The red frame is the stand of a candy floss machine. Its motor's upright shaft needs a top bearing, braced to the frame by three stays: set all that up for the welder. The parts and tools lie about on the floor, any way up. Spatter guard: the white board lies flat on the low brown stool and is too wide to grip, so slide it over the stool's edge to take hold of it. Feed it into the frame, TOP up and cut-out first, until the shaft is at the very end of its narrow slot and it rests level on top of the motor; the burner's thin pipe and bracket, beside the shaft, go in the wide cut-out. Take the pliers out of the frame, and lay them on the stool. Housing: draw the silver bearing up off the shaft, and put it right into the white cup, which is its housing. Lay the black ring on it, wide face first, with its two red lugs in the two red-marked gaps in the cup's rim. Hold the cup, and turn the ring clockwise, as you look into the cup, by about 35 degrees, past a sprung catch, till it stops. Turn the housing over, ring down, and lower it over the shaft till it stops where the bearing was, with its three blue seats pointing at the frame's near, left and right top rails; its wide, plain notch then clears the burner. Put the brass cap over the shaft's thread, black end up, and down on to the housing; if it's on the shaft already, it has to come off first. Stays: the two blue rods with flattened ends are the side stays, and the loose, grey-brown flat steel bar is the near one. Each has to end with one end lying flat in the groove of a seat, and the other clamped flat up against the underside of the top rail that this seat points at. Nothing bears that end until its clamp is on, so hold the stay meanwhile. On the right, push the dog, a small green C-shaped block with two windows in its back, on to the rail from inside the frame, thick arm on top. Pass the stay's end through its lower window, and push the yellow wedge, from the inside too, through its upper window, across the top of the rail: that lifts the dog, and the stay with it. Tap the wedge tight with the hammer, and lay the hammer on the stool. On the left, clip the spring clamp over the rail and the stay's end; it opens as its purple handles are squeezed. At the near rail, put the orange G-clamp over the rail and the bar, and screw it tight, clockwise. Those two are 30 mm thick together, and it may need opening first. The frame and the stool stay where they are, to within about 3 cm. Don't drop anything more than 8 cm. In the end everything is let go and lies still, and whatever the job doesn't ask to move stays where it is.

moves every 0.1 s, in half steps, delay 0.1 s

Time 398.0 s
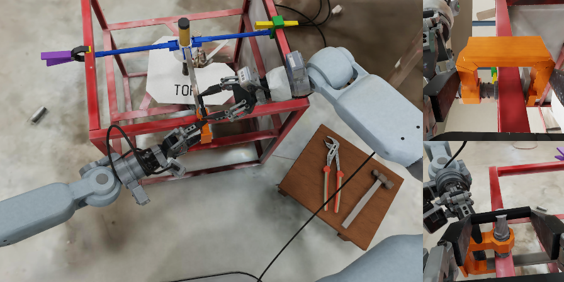C571 R502663322407534485484500599060e622626258 L508681317585500553500600500082e371646234

R500500498500514500490
R500500500500530500490
R500500500500536500490
R500500500500500500490
R500500500500500500490
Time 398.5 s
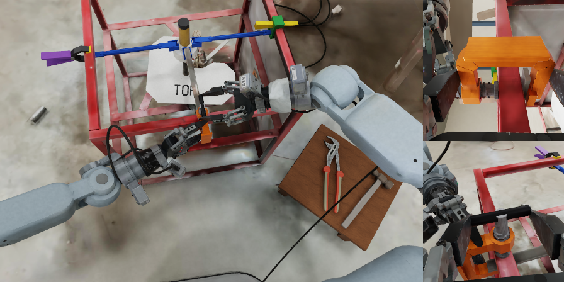C571 R502663322406534499499500600060e627628251 L508681317585500553500600500082e371646234

R499500506500508500490
R500500502500506500490
hold
hold
R500500502500494500514 L500502500
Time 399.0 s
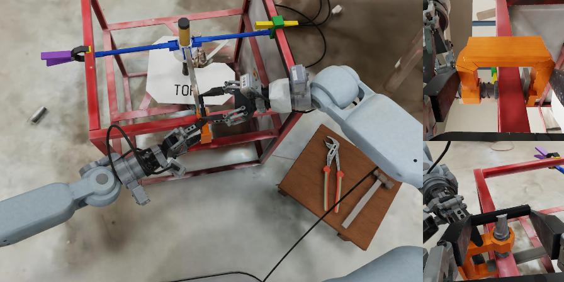C571 R502663322406533501501500600060e627628251 L508681317585500553500600500082e371646234

R500500500500488500509
R502498502500478500507 L502502500500500498490
R502498502500470500500 L502504502
R501498510500482500500
R500498512
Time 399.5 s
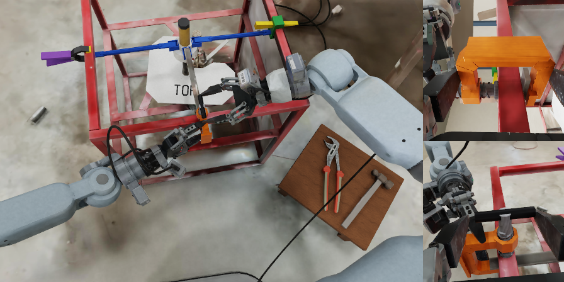C571 R502663321407534485484500599068e622625258 L508681317585499553501600500082e371646235

R502498502
R500496500
hold
hold
hold
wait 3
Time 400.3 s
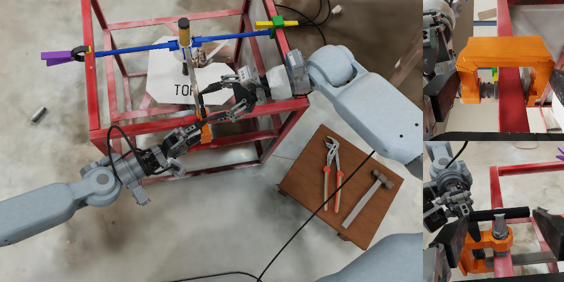C571 R502663322407534484483500599068e620625260 L508681317585499553501600500082e371646235

hold
R500500500500500500460
R500500500500500500460
R500500502500502500460
R498500502500500500460
R498500502500500500460
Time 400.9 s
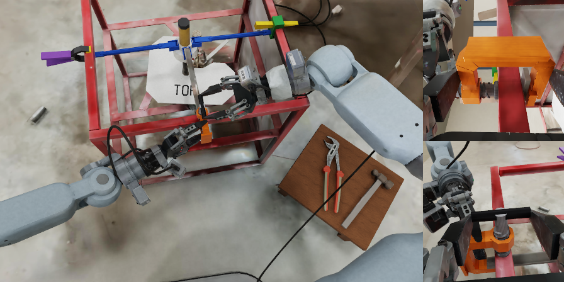C571 R502663322407534483483501598059e621625260 L508681317585499553501600500082e371646235

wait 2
R500500502500508500490
R500500502500514500490
R498500502502516500490
R500500500500500500490
R500500500500500500490
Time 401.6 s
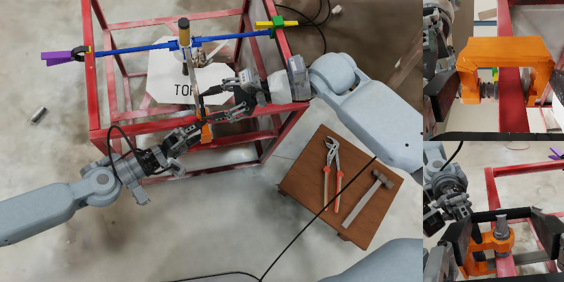C571 R502663322406534489489500599060e623626257 L508681317585499553501600500082e371646235

hold
hold
hold
hold
hold
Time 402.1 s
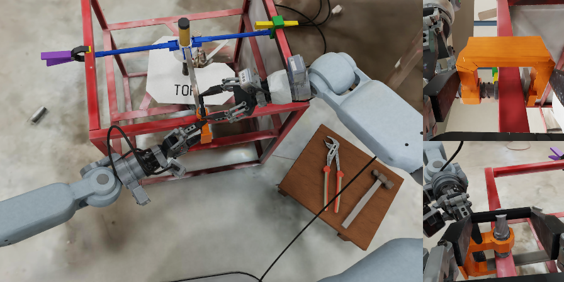C571 R502663322406533490489501599059e623626257 L508681317585499553501600500082e371646235

hold
hold
R500500500500500500520
R502500500500500500520
R512478502500500500517
R522458501500500500506
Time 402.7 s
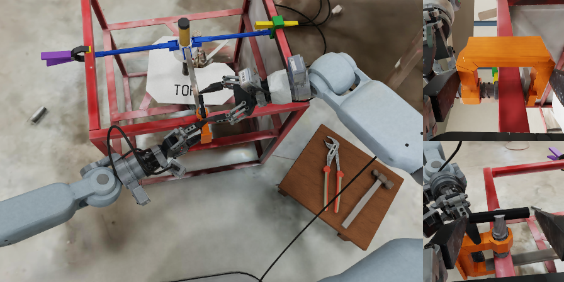C571 R502662322406534490490501599075e623626256 L508681317585499553501600500082e371646235

R542442505
R558438505
R567436509
R569438509
R543462508
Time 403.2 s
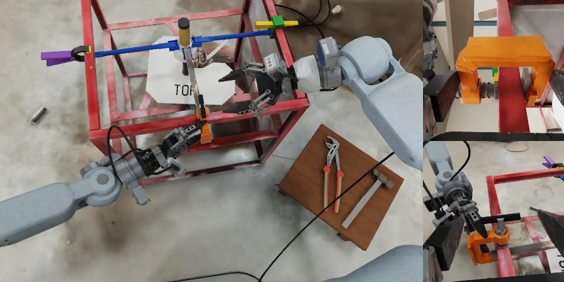C571 R514649323406534490490501599078e626625251 L508681317585499553501600500082e371646235

R516486504
hold
R501502496
R501502496
R501502496
R501502496
R501502496
hold
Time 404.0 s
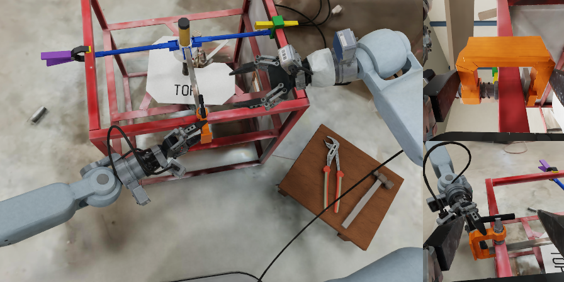C571 R518645324406533491490500600078e627625250 L508681317585499553501600500082e371646235

hold
hold
L500504500500500500520
L500504500500500500520
L483504490498500500518
L462516483496498503506
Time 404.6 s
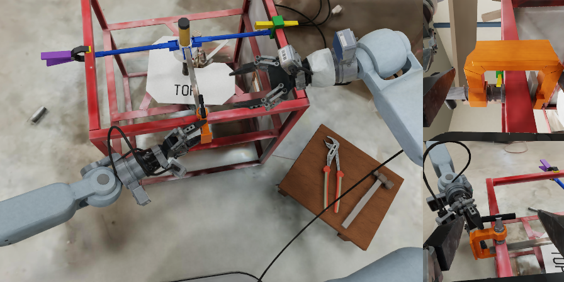C571 R518645324406533491490500600078e627625250 L509679315586497551503600502098e371646233

L446520481
L444520479
L441522476
L443522476
L448522481
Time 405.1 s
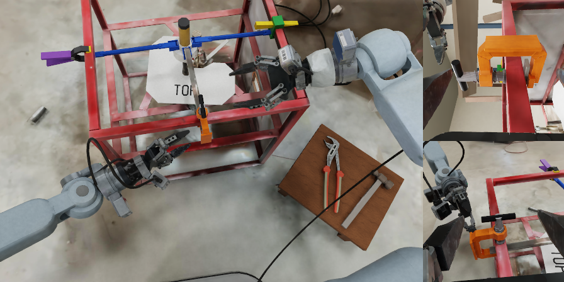C571 R518646324406533491490500600078e627625250 L497678308586497551502600502101e365646220

L469522494
L472522496
L471520492
L469522494
L474522497
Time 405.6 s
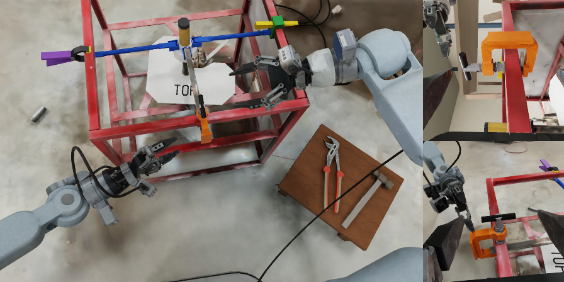C571 R518646324406533491490500600078e627625250 L491678304586497551502600502101e363646210

L476522499
L478520499
L478520499
L478522499
L480522499
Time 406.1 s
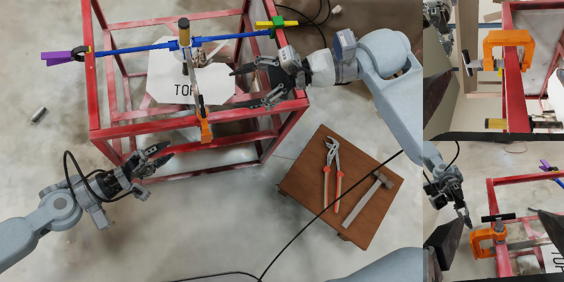C571 R518646324406533491490500600078e627625250 L487678302586497551502600502101e362646204

L486520502
L489520505
L491522507
L491522507
L491516507
